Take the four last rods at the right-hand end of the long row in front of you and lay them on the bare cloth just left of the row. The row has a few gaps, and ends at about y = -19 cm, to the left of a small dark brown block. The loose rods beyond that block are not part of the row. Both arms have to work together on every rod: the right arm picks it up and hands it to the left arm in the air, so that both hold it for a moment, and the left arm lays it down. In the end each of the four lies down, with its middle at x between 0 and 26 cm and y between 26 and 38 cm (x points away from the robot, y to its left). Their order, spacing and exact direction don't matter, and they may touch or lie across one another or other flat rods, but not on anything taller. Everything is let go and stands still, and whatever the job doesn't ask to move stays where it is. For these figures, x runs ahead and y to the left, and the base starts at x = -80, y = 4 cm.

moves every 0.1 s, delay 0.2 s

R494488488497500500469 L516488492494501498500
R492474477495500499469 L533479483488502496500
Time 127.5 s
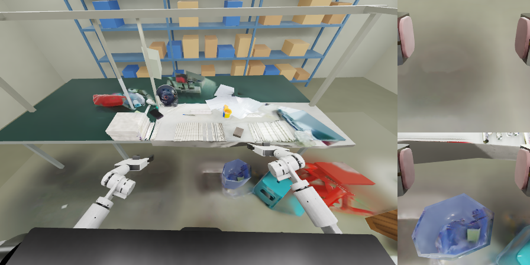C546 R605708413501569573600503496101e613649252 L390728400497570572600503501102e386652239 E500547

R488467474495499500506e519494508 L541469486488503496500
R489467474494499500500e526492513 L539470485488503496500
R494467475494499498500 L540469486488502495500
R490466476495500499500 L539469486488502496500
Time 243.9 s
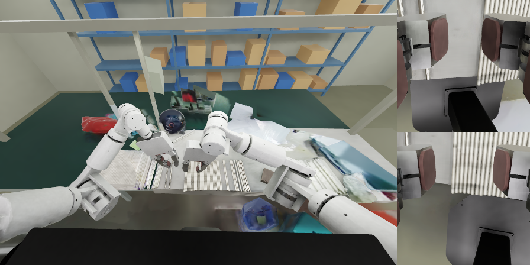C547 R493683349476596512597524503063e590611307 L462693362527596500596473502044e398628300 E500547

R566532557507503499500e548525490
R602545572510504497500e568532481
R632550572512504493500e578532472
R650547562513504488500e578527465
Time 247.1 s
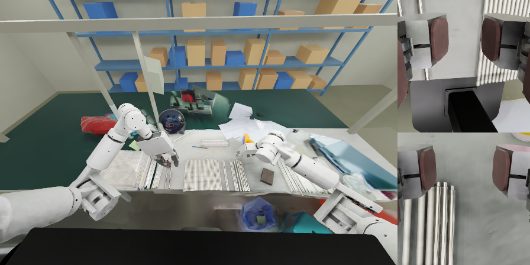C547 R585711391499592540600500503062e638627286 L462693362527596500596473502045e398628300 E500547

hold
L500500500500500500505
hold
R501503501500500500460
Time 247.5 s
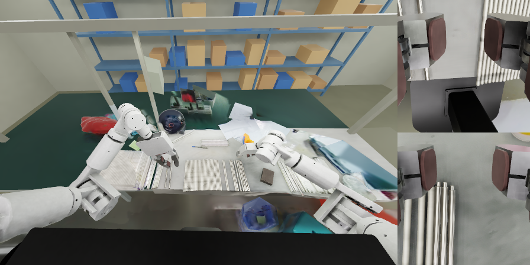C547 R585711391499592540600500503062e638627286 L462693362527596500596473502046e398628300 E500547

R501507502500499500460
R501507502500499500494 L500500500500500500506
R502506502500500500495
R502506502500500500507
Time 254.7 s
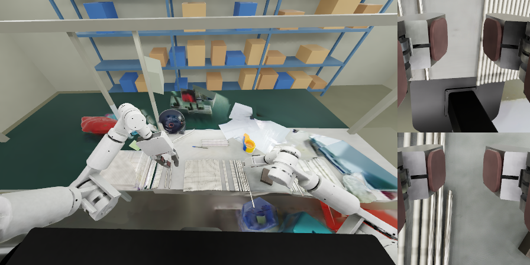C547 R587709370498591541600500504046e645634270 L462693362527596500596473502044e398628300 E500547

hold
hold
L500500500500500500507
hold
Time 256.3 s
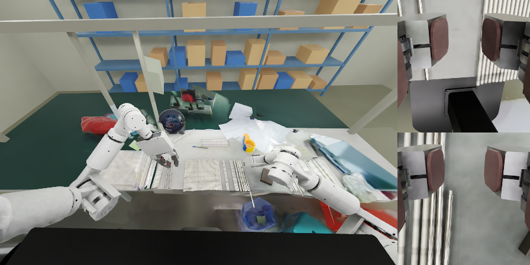C547 R587709370498591541600500504047e645634270 L462693362527596501596473502041e398629300 E500547

hold
L500500500500500500505
hold
hold
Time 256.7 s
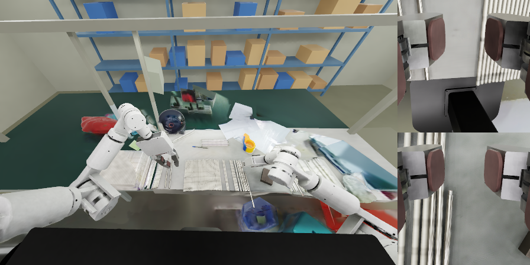C547 R587709370498591541600500504046e645634270 L462693362527596501596473502048e398629300 E500547

hold
L500500500500500500505
hold
hold
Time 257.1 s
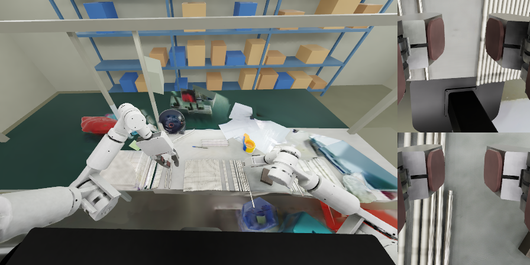C547 R587709370498591541600500504046e645634270 L462693362527596501596473502047e398629300 E500547

L500500500500500500506
hold
hold
L500500500500500500507
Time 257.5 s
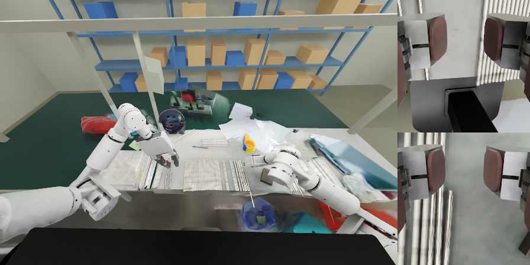C547 R587709370498591541600500504045e645634270 L462693362527596501596473502043e398629300 E500547

hold
hold
L500499500500500500508
hold
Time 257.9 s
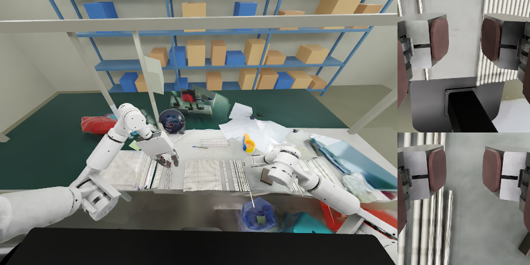C547 R587709370498591541600500504045e645634270 L462693362527596501596473502045e398629300 E500547

hold
L500500500500500500506
hold
hold
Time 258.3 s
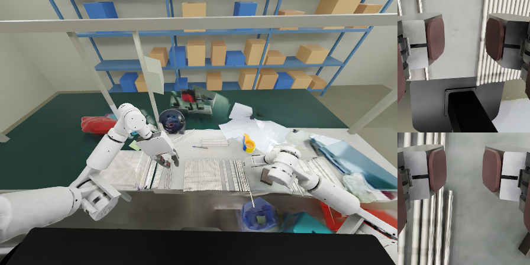C547 R587709370498591541600500504046e645634270 L462693362527596501596473502049e398629300 E500547

L500500500500500500506
hold
hold
hold
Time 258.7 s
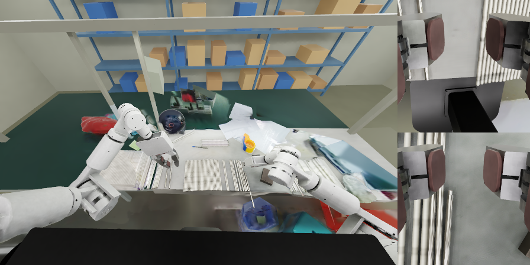C547 R587709370498591541600500504047e645634270 L462693362527596501596473502046e398629300 E500547

hold
hold
hold
L500499500500500500505
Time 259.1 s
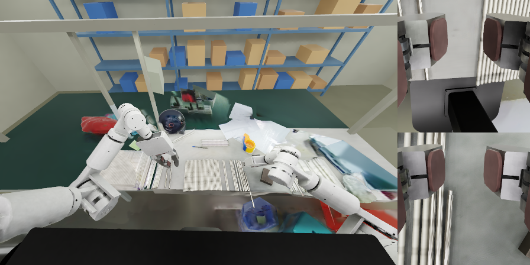C547 R587709370498591541600500504046e645634270 L462693362527596501596473502044e398629300 E500547

hold
hold
L500500500500500500507
hold
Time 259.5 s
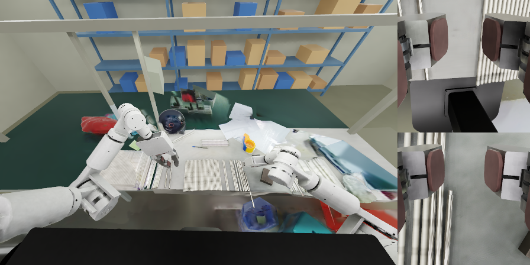C547 R587709370498591541600500504047e645634270 L462693362527596501596473502046e398629300 E500547

hold
L500500500500500500507
hold
hold
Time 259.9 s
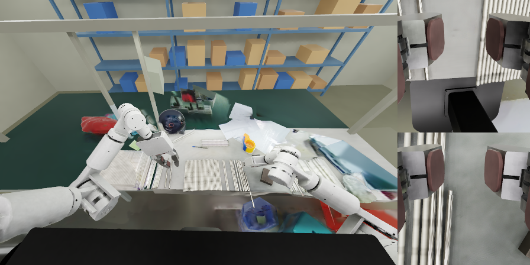C547 R587709370498591541600500504047e645634270 L462693362527596501596473502048e398629300 E500547

L500500500500500500507
hold
hold
L500500500500500500505
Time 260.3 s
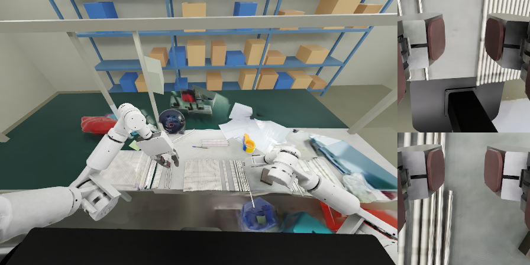C547 R587709370498591541600500504046e645634270 L462693362527596501596473502045e398629300 E500547

hold
hold
hold
L500499500500500500506
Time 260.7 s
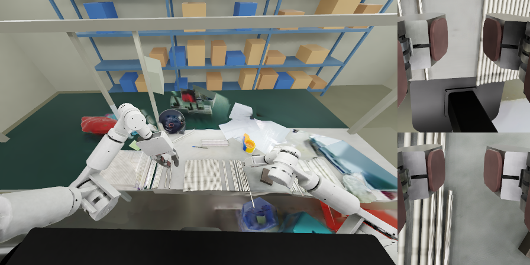C547 R587709370498591541600500504045e645634270 L462693362527596501596473502043e398629300 E500547

hold
hold
L500500500500500500507
hold
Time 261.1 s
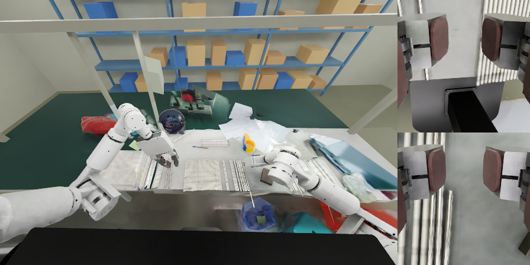C547 R587709370498591541600500504045e645634270 L462693362527596501596473502045e398629300 E500547

hold
L500500500500500500506
hold
hold
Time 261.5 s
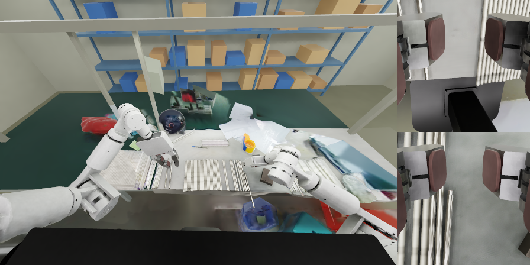C547 R587709370498591541600500504045e645634270 L462693362527596501596473502048e398629300 E500547

hold
hold
hold
hold
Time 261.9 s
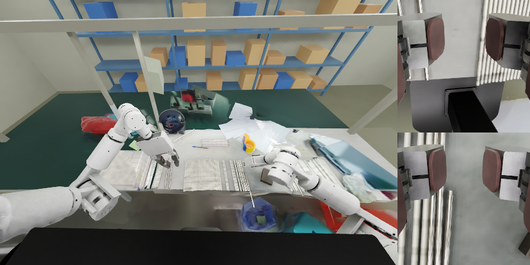C547 R587709370498591541600500504046e645634270 L462693362527596501596473502047e398629300 E500547

L500500500500500500506
hold
hold
L500499500500500500507
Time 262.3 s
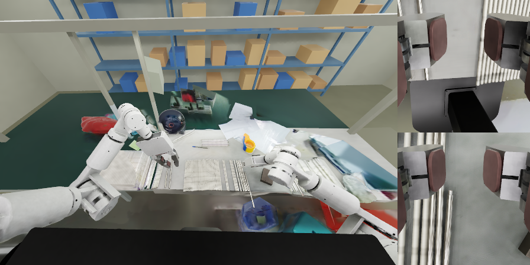C547 R587709370498591541600500504046e645634270 L462693362527596501596473502044e398629300 E500547

hold
hold
L500500500500500500507
hold
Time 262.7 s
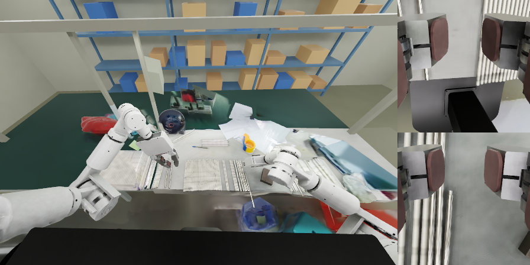C547 R587709370498591541600500504047e645634270 L462693362527596501596473502045e398629300 E500547

hold
L500500500500500500506
hold
hold
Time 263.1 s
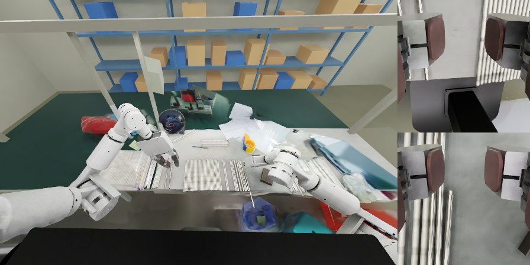C547 R587709370498591541600500504047e645634270 L462693362527596501596473502048e398629300 E500547

L500500500500500500506
hold
hold
hold
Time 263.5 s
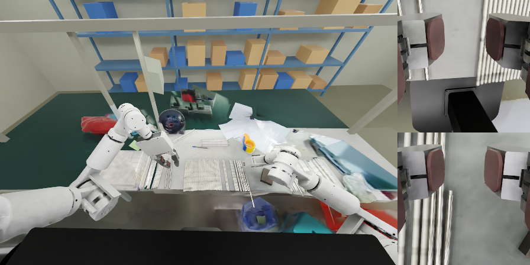C547 R587709370498591541600500504046e645634270 L462693362527596501596473502046e398629300 E500547

hold
hold
R499505487496500500500e499500501
R496515454487502501500e496500503 L500499500500500500506
